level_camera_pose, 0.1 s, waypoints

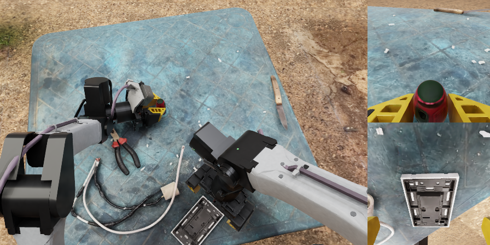R 70 628 101, -17 97 -19, 73 -1 -68, 93. L -70 661 383, 89 29 36, 37 -1 -93, 29. Camera 698, 0 90 44, 100 0 0
R517657275483597481573499432093 L482665346589529536537499407029

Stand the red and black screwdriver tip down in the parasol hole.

R517657275483597481573499432094 L483666345589529534537496407054
